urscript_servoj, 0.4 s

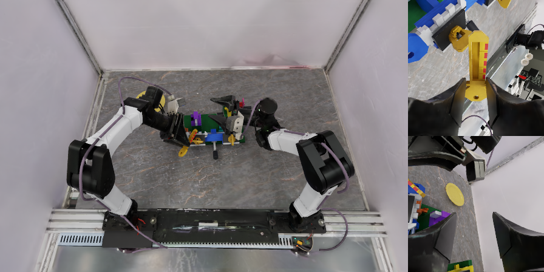R joints 24 98 47 59 -58 -50, 351 0 230, 13 99 6, 55 -12 82, 60. L joints -16 93 70 -52 46 -4, 253 103 156, -3 -75 -66, -30 -63 72, 31. Camera -160 0 962, 48 4 -88, 2 -100 -3
servoj([0.4222, 1.7191, 0.8142, 1.0219, -1.0076, -0.8757]) # right
rq_move(79) # right
servoj([-0.2857, 1.6175, 1.2237, -0.9059, 0.8055, -0.0775]) # left
rq_move(163) # left

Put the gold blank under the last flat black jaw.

servoj([0.4298, 1.7315, 0.8304, 1.0303, -0.9826, -0.8820]) # right
rq_move(81) # right
servoj([-0.2448, 1.7293, 1.3100, -0.6472, 0.9849, -0.5569]) # left
rq_move(255) # left
